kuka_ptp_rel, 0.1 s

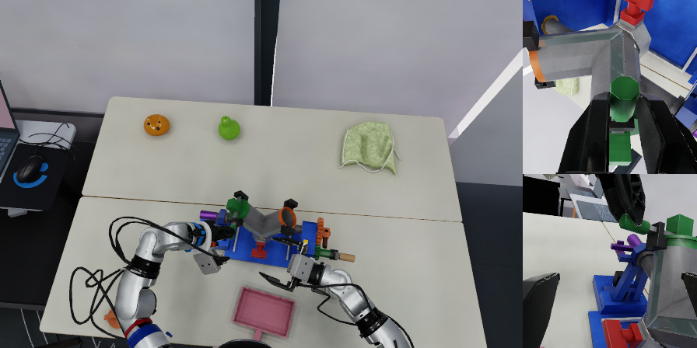R joints -44 -62 35 -17 54 3 32, 291 -25 211, 34 93 -12, 92 -30 24, 81. L joints -80 56 -36 24 7 -58 -70, 343 74 215, 33 -60 -73, -2 77 -64, 16. Camera 39 -18 1109, 47 3 -88, 6 -100 0

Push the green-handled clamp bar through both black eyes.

R: GRIP(81.8)
L: PTP_REL {A1 -0.63, A2 -0.69, A3 -0.14, A4 1.40, A5 0.40, A6 -0.79, A7 0.04}
L: GRIP(0.0)
